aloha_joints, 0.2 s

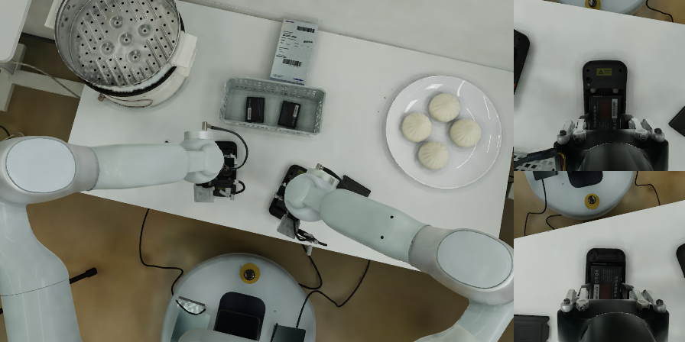R joints 31 68 -103 95 -5 1 -43, 414 -65 36, 3 8 -100, 26 96 8, 50. L joints -37 -66 114 -93 10 -5 33, 467 131 34, 13 -5 -99, -18 98 -8, 49. Camera 317 -4 1233, 12 3 -99, 22 -98 -1
[-0.644, -1.152, 1.996, -1.617, 0.171, -0.080, 0.583, 0.54, 0.544, 1.178, -1.797, 1.659, -0.093, 0.009, -0.751, 0.55]

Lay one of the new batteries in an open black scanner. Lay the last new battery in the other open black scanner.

[-0.634, -1.192, 1.986, -1.567, 0.130, -0.124, 0.629, 0.42, 0.541, 1.225, -1.801, 1.660, -0.095, -0.041, -0.789, 0.44]
